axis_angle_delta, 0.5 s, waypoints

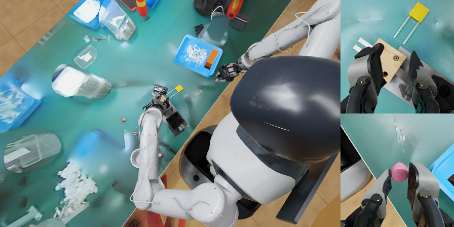R 252 -308 154, 33 56 -76, 86 -51 0, 21. L 428 -15 141, 26 -68 -68, -93 -36 1, 30. Camera 215 203 1179, 12 -16 -98, -77 -63 1

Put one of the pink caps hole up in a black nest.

right position: 6.8 11.5 5.1; rotation: 0.82 -0.38 0.43 29.1; gripper: 0.9
left position: -1.4 4.9 6.1; rotation: -0.91 -0.25 -0.33 32.6; gripper: 3.2
